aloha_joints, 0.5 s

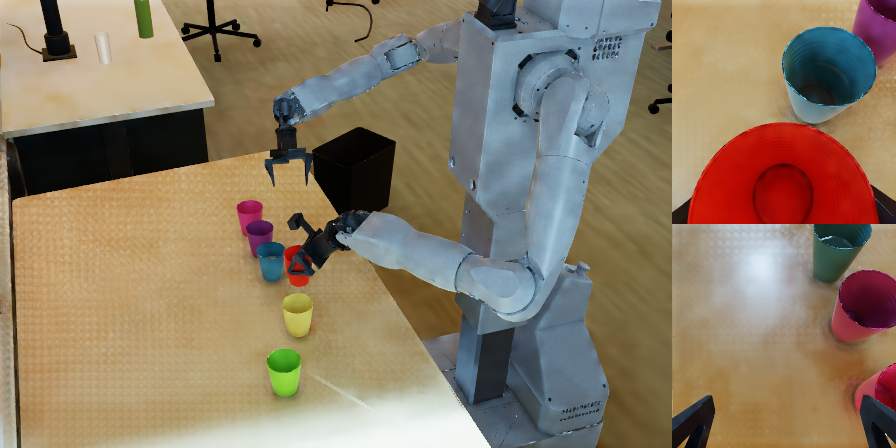R joints -11 -65 26 97 -23 -11 64, 509 -322 157, 12 69 -71, 99 -17 0, 89. L joints 35 37 -66 -103 62 40 -22, 569 -20 104, 54 -46 -71, -65 -76 0, 74. Torso joints -277. Base. Head 0 55. Camera 948 1523 1306, -25 -79 -56, -95 30 0
[0.619, 0.646, -1.145, -1.790, 1.084, 0.690, -0.385, 0.82, -0.198, -1.136, 0.461, 1.686, -0.403, -0.198, 1.109, 0.99, -0.277, 0.000, 0.000, 0.000, -0.001, 0.967]

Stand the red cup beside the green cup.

[0.635, 0.743, -1.072, -1.896, 1.190, 0.735, -0.415, 0.77, -0.198, -1.136, 0.461, 1.686, -0.403, -0.198, 1.109, 1.00, -0.277, 0.000, 0.000, 0.000, 0.000, 0.968]
